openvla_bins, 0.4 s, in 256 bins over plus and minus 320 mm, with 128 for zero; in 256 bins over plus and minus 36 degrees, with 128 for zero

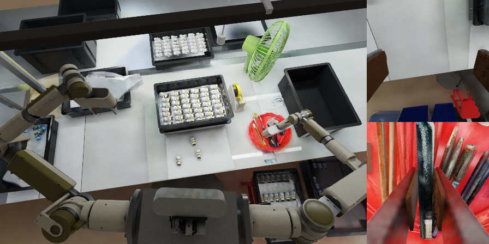R 540 78 1293, -2 31 95, 93 -35 13, 13. L -348 -49 909, 2 36 93, 100 2 -3, 84. Camera 1273, -2 -38 -93

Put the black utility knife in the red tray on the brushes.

128 129 130 128 128 129 84 128 128 128 128 128 128 255
